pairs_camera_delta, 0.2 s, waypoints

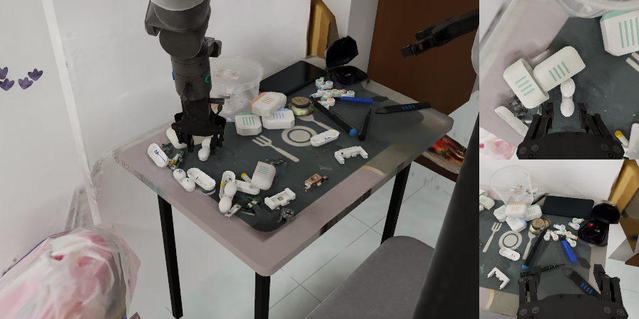R 317 -210 962, -68 21 71, 55 -49 67, 72. L -67 -23 949, 3 65 76, 99 10 -13, 33. Camera 579, 0 -79 -61

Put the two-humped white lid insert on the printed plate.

L: position x=+2 y=+3 z=+1 rotation rx=-0.2 ry=+0.1 rz=-0.1 grip=-24
